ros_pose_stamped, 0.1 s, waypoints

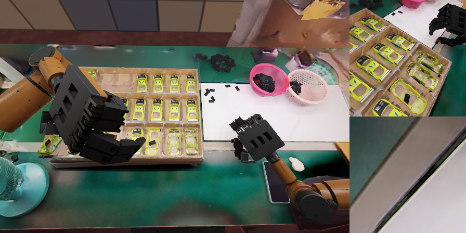R 426 -277 32, 34 -3 -94, -94 6 -34, 42, tips -97 -77 146, -98 -117 151, -74 -135 149, -37 -90 43, -19 -109 34. L 305 167 357, 1 -49 -87, -26 -84 47, 67, tips -95 70 152, -115 139 154, -91 159 152, -37 90 43, -19 109 34. Camera 180 44 776, 41 -4 -91, -3 -100 3
right_pose: {position: {x: 0.4261, y: -0.2767, z: 0.0323}, orientation: {x: -0.673, y: 0.720, z: -0.129, w: 0.113}}
right_gripper: {position: 0.0418}
right_thumb: {thumb_x: -0.0967, thumb_y: -0.0770, thumb_z: 0.1460}
right_index: {index_x: -0.0979, index_y: -0.1175, index_z: 0.1507}
right_middle: {middle_x: -0.0741, middle_y: -0.1355, middle_z: 0.1492}
right_ring: {ring_x: -0.0371, ring_y: -0.0902, ring_z: 0.0428}
right_little: {little_x: -0.0194, little_y: -0.1094, little_z: 0.0339}
left_pose: {position: {x: 0.3051, y: 0.1671, z: 0.3565}, orientation: {x: 0.959, y: -0.126, z: 0.037, w: 0.252}}
left_gripper: {position: 0.0670}
left_thumb: {thumb_x: -0.0955, thumb_y: 0.0702, thumb_z: 0.1524}
left_index: {index_x: -0.1145, index_y: 0.1395, index_z: 0.1540}
left_middle: {middle_x: -0.0911, middle_y: 0.1592, middle_z: 0.1516}
left_ring: {ring_x: -0.0369, ring_y: 0.0905, ring_z: 0.0427}
left_little: {little_x: -0.0187, little_y: 0.1093, little_z: 0.0343}

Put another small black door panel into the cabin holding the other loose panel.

right_pose: {position: {x: 0.4244, y: -0.2768, z: 0.0314}, orientation: {x: -0.675, y: 0.718, z: -0.130, w: 0.114}}
right_gripper: {position: 0.0408}
right_thumb: {thumb_x: -0.0966, thumb_y: -0.0765, thumb_z: 0.1466}
right_index: {index_x: -0.0973, index_y: -0.1166, index_z: 0.1503}
right_middle: {middle_x: -0.0745, middle_y: -0.1360, middle_z: 0.1493}
right_ring: {ring_x: -0.0376, ring_y: -0.0907, ring_z: 0.0424}
right_little: {little_x: -0.0193, little_y: -0.1095, little_z: 0.0346}
left_pose: {position: {x: 0.3048, y: 0.1678, z: 0.3562}, orientation: {x: 0.959, y: -0.126, z: 0.036, w: 0.252}}
left_gripper: {position: 0.0662}
left_thumb: {thumb_x: -0.0946, thumb_y: 0.0707, thumb_z: 0.1519}
left_index: {index_x: -0.1152, index_y: 0.1403, index_z: 0.1539}
left_middle: {middle_x: -0.0913, middle_y: 0.1595, middle_z: 0.1517}
left_ring: {ring_x: -0.0373, ring_y: 0.0908, ring_z: 0.0421}
left_little: {little_x: -0.0187, little_y: 0.1094, little_z: 0.0344}
